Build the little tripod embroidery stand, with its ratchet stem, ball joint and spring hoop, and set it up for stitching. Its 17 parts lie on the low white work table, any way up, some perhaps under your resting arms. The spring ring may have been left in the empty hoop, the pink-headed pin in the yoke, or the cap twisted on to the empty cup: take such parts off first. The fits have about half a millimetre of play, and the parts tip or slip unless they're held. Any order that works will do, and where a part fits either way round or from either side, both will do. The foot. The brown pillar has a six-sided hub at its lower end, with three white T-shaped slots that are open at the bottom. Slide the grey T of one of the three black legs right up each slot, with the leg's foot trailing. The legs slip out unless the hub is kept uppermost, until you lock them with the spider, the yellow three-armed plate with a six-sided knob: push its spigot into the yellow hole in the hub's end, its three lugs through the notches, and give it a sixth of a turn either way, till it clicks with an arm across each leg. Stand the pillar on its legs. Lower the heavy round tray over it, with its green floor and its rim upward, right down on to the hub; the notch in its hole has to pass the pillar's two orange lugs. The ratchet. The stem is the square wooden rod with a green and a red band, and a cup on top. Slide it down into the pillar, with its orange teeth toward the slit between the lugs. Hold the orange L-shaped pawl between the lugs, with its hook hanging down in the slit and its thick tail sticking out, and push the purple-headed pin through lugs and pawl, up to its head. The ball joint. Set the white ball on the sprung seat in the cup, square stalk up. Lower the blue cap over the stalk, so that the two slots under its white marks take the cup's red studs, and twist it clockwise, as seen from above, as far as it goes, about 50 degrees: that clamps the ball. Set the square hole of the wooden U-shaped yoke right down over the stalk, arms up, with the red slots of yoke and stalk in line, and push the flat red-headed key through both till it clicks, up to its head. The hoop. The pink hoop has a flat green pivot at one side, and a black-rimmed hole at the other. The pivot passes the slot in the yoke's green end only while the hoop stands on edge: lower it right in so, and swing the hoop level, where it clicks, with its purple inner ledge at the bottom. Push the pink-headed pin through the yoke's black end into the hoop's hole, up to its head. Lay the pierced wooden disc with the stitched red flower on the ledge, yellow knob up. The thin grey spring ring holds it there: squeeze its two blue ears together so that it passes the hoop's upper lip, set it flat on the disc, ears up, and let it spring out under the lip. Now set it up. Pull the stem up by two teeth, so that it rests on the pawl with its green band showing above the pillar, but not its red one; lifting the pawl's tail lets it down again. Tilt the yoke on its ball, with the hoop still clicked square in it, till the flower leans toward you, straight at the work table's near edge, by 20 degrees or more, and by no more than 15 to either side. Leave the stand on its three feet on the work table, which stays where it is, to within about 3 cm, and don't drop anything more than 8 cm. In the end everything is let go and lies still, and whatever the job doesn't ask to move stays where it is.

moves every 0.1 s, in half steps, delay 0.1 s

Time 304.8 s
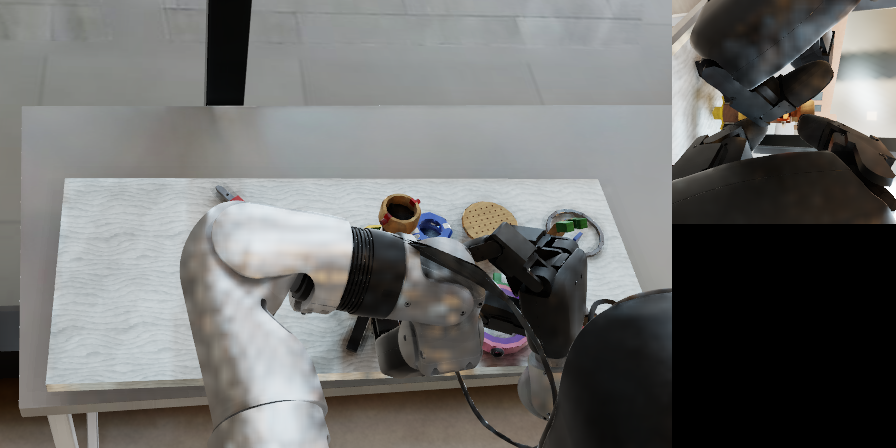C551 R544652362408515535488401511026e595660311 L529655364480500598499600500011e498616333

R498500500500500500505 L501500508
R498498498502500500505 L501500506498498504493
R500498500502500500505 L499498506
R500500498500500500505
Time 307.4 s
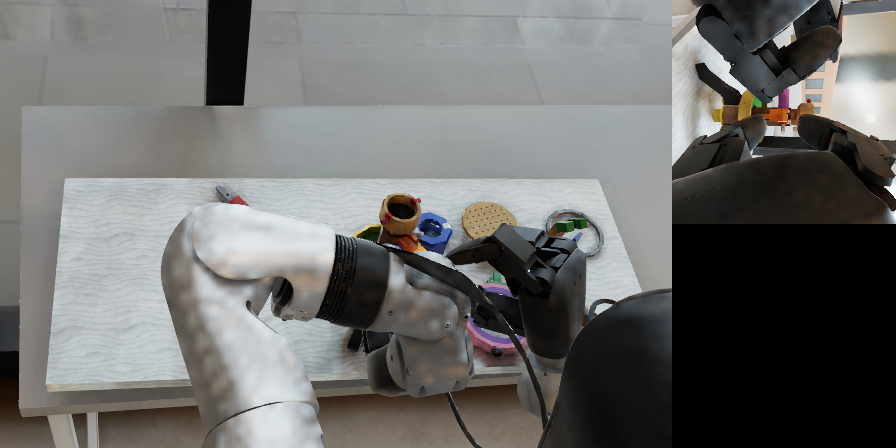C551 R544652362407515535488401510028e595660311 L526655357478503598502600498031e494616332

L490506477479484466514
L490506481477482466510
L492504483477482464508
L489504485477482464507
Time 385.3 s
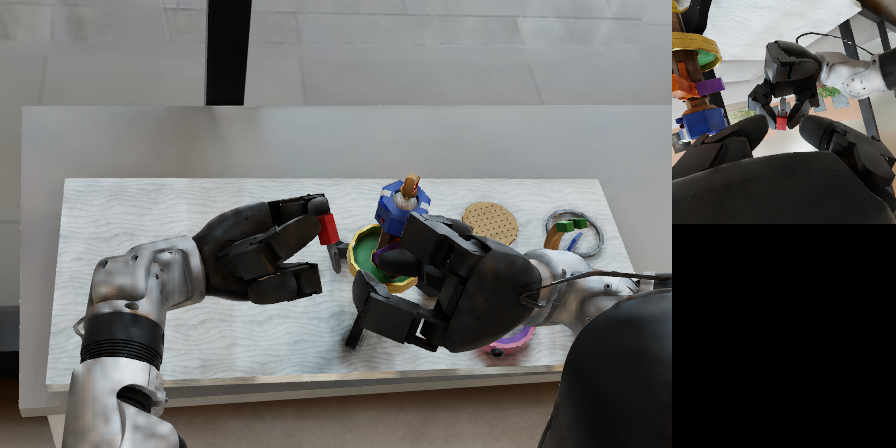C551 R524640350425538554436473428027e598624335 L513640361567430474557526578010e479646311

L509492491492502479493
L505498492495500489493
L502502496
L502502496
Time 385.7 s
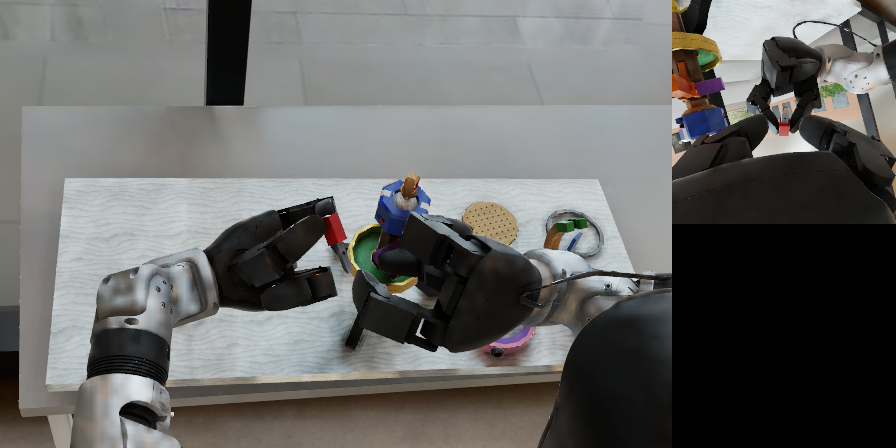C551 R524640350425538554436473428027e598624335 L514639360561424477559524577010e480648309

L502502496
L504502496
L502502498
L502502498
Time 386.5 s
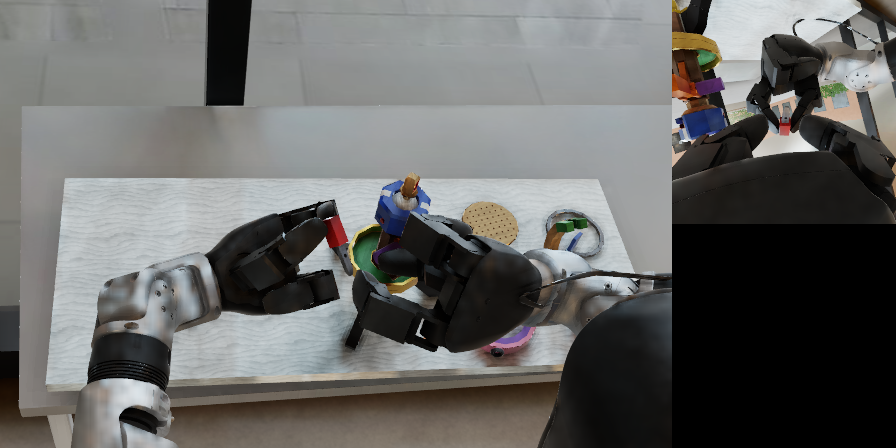C551 R524640350425538554436473428027e598624336 L514639360560423477559524577010e480649309

R491504507500502502500
R485508513498504502500
R484508517498504502500
R488508517496506502500
R489508515496506502500
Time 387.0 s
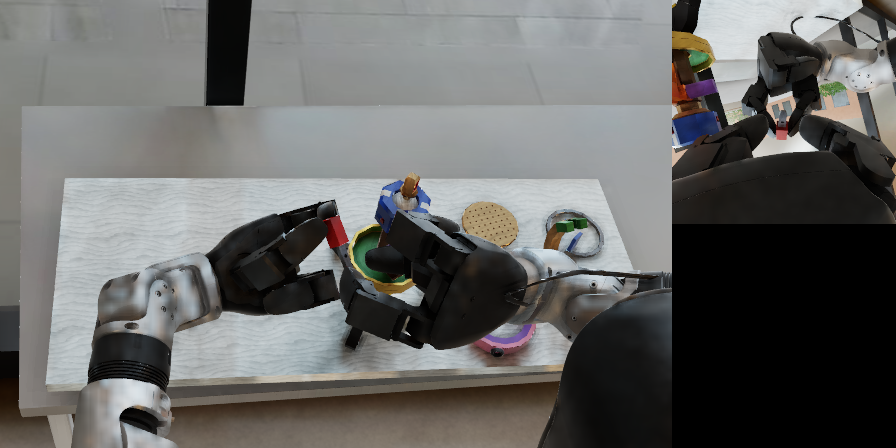C551 R521641352425537554435473429027e595625337 L514639360560423477559524577010e480649309

R491508513496504502500
R493508513496504502500
R495508512496504502500
R495506508
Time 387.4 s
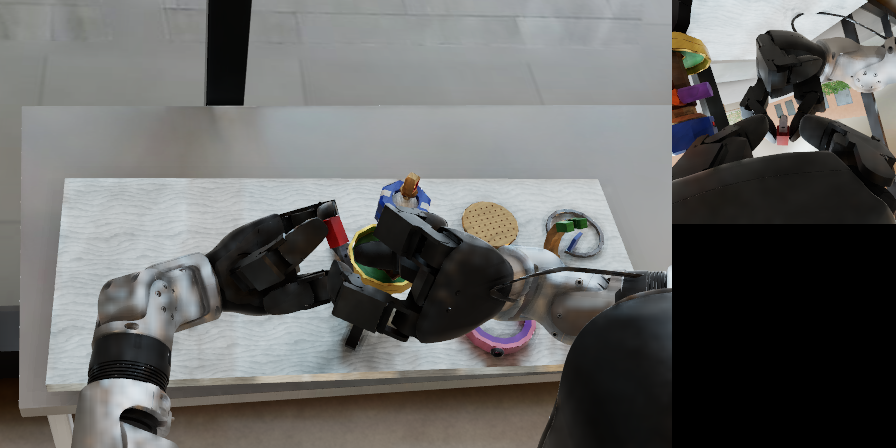C551 R519642353425537555434471430027e593626337 L514639360560423477559524577010e480649309

R497504508
R499504506
R500504504
R500502502498502502476
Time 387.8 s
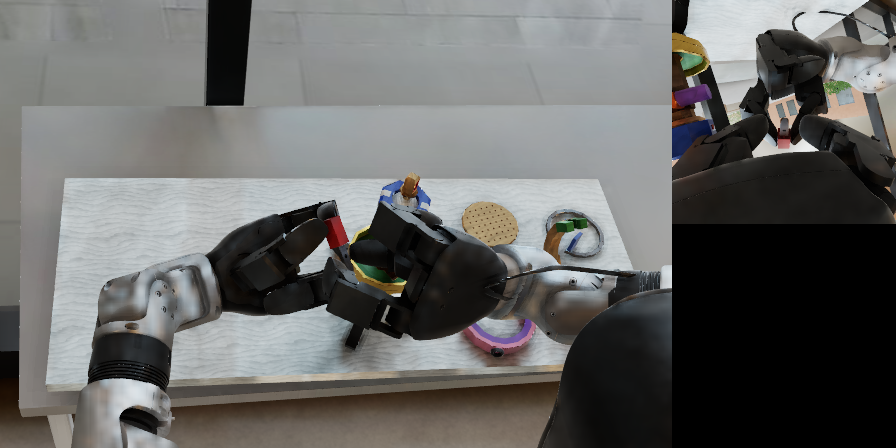C551 R518642354425537556434471431027e592627337 L514639360560423477559524577010e480649309

R502502500498502500476
R502502502498502500485
hold
hold
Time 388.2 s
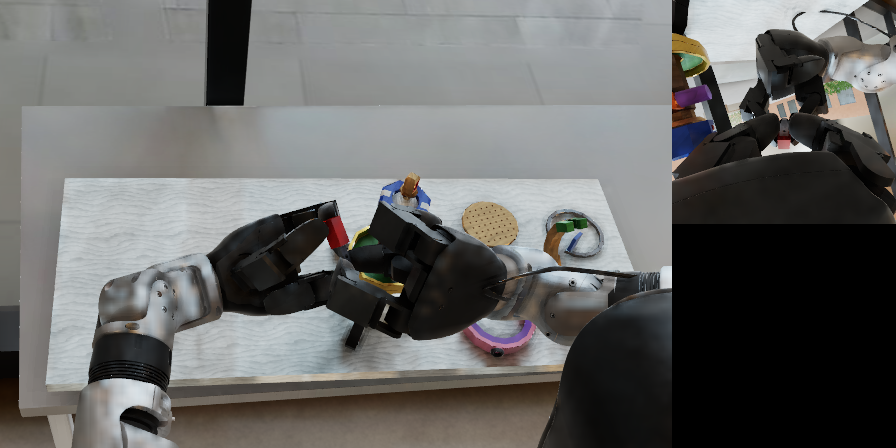C551 R518642354426537556434471431006e592627337 L514639360560423477560524577010e480649309

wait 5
L500500500500500500521
L500500500500500500521
L494508503500500500515
L488516505500500500511
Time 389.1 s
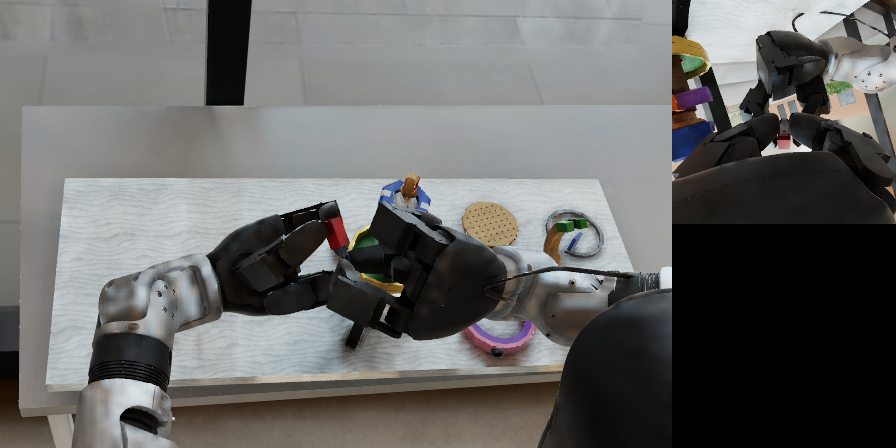C551 R518642354426537556434470431006e592627337 L514639360559423477560524577017e480649309

L489516505500500502508
L491516505500500502507
L491514505502500502506
L491516505502500502505
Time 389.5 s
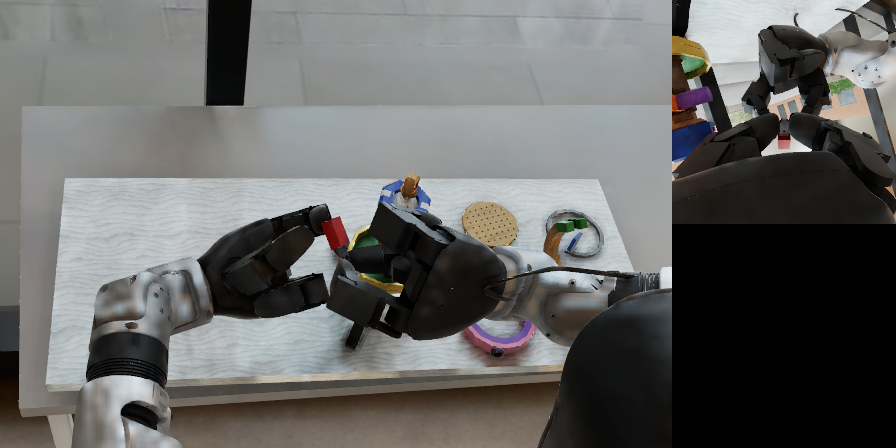C551 R518642354426537556434470431006e592627337 L512642361559422478559524577021e480649310

L494516503502502502505
L494516503500502502505
L493514505500500504505
L496512504500500504505
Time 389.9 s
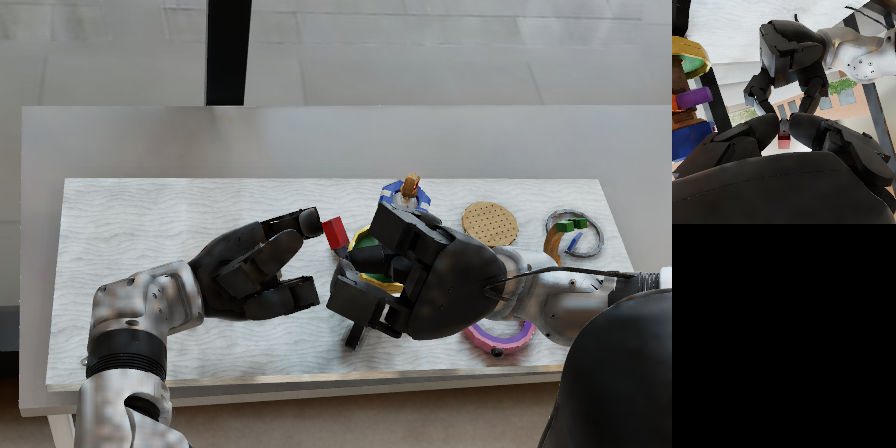C551 R518642354426537556434470431006e592627337 L510644361559422478559524577021e481648311

L500508502502502502505
L502504500502502502505
L504502500502502502505
L504500500500502502505
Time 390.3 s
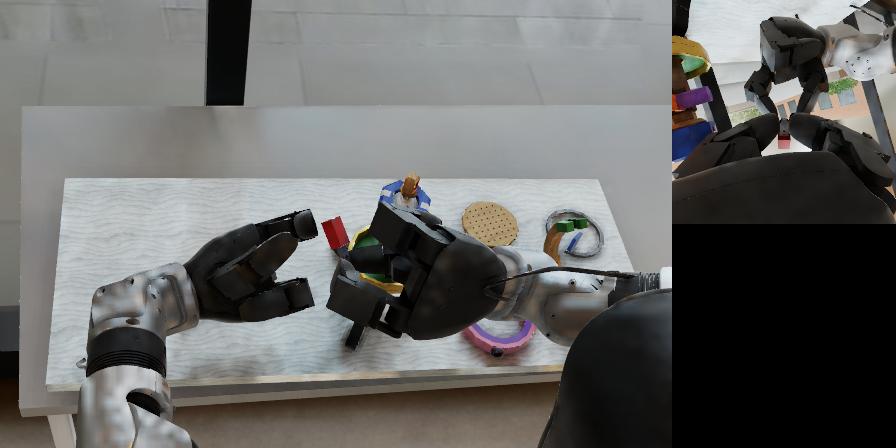C551 R518642354426537556434470431006e592627337 L509645361559423478559524577021e481648312

hold
hold
hold
hold
hold
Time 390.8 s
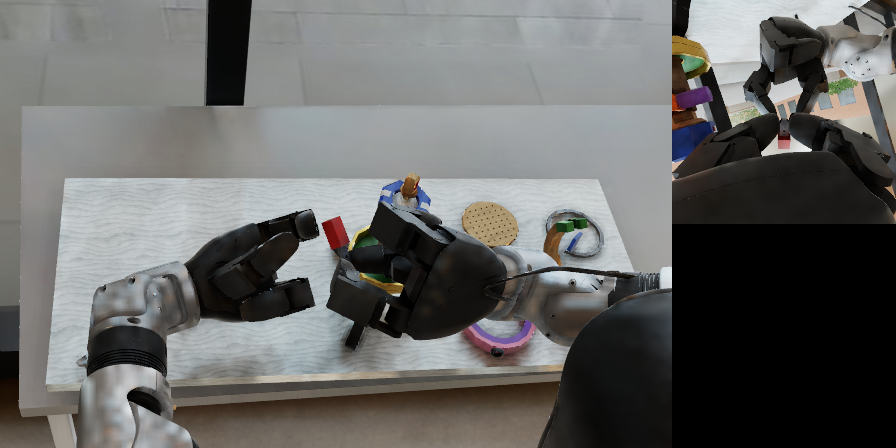C551 R518642354426537556434470432006e593627337 L510645361560423478559524577021e481648312

hold
R498488500488500499497 L488506503510496505510
R496476500476498496497 L475512506517492508510
R494474499464498495497 L467512507527488515509
R490478497458498494497 L468508503530488519507
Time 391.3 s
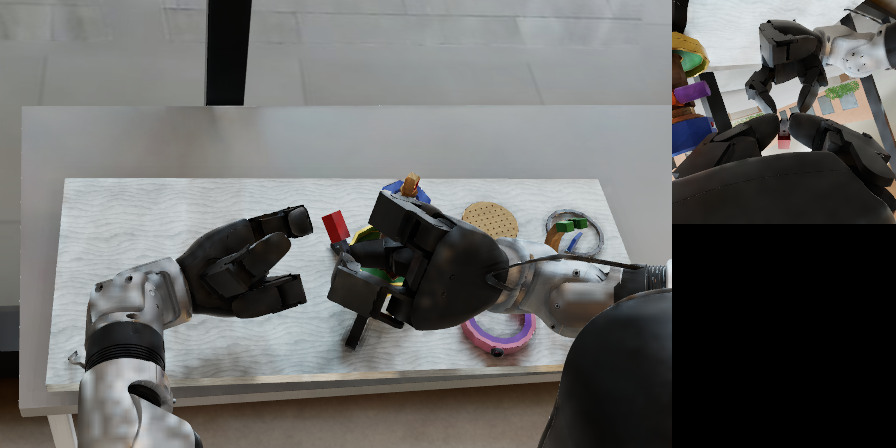C551 R518639355427544551433465434006e593624338 L507646362563427473556519580025e481647313

R490484497454498494497 L470504499532488521506
R490486497454498494497 L470500499534488523506
R492490497454498494497 L470498499534486523505
R492490497454500494497 L468494497534486523505
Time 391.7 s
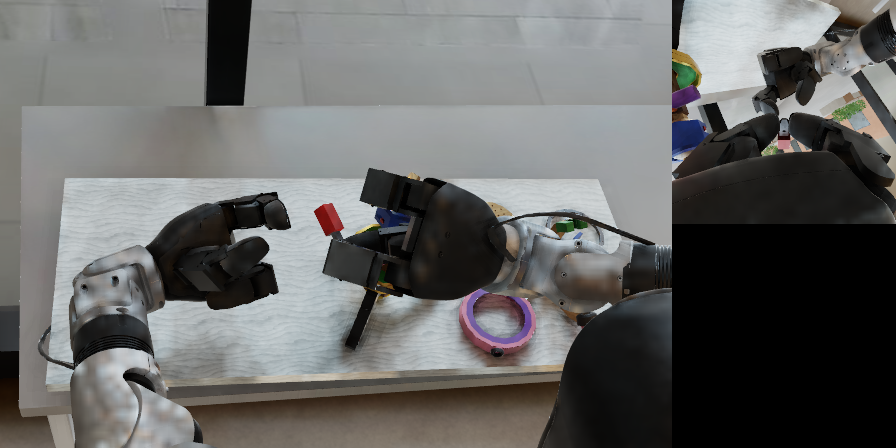C551 R516637354429560537432452444006e593621338 L502646362574442465549510587027e480645314

R492490499454500494497 L468492495534486523505
R492490501456500496497 L470490493534486523505
R492490501456498496497 L475490490534486523505
R492492499456498496497 L479488486534486523505
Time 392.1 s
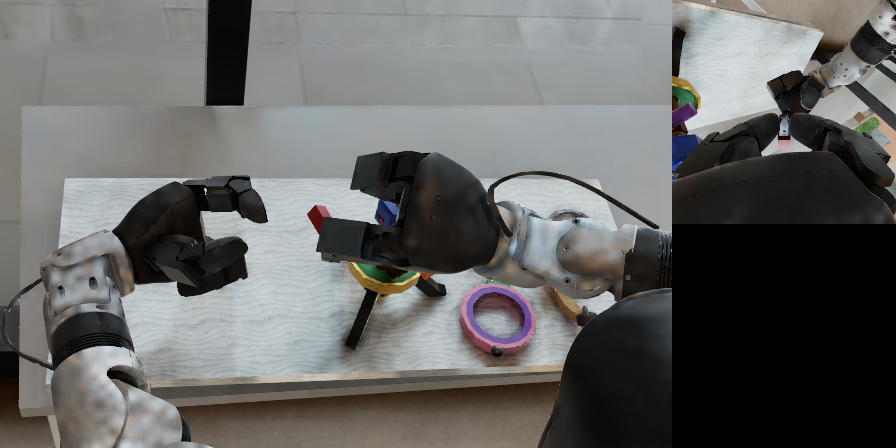C551 R515636354432570520429443458006e592619338 L497645361583459461542499591027e478644313

R492492499458498496497 L499486484525490516505
R492492499462498497497 L515484485515494509505
R492492501470500497497 L521484486508496505505
R492490501468500497497 L511484493
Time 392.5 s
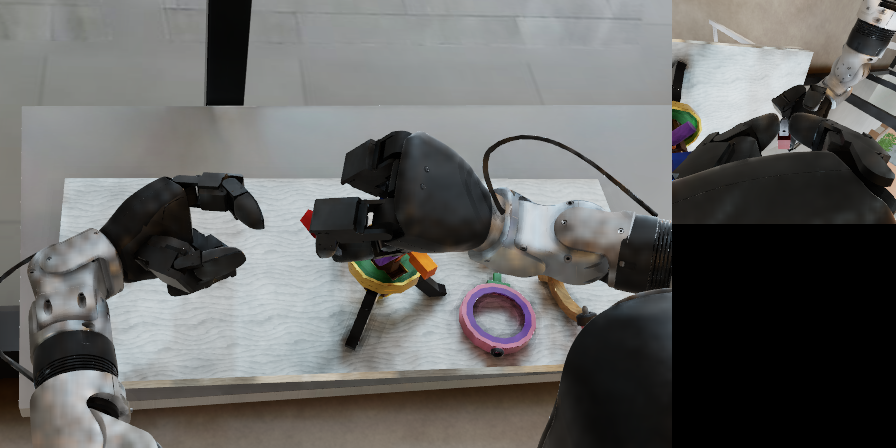C551 R514636353434575503427438471006e590618339 L499644358587471461539493592027e475645308

R492490499462500497497 L502490498
R490490499456498496498 L496492502
R490490499456498496498 L494494501
R490490501456498496498 L494494499
